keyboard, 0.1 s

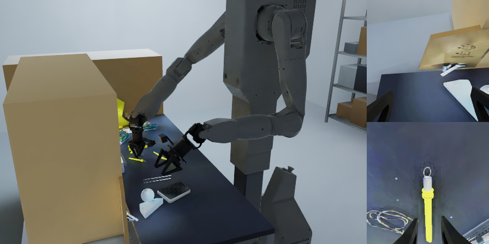R -252 833 1747, -1 100 0, -44 0 -90, 26. L -89 644 1224, -72 59 -35, -34 14 93, 89. Base. Camera 869, 0 34 94, 100 0 0

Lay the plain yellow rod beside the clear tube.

R> a1 f2 z2
